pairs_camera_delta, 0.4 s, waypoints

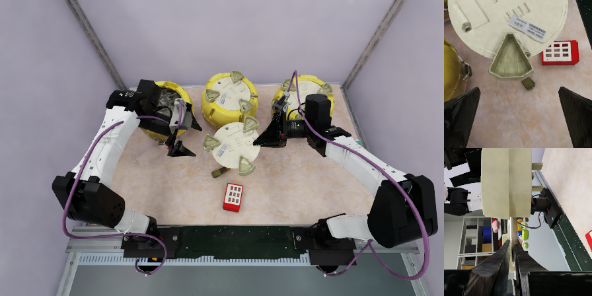R 110 -21 685, -98 4 20, 20 36 91, 4. L -81 -23 690, 90 30 33, -17 91 -37, 87. Camera 852, -4 -50 -87

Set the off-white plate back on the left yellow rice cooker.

R: position x=+0 y=+0 z=+0 rotation rx=+0.4 ry=+0.1 rz=+0.3 grip=-4 | L: position x=+21 y=-5 z=+0 rotation rx=+2.3 ry=-0.7 rz=-2.1 grip=+1
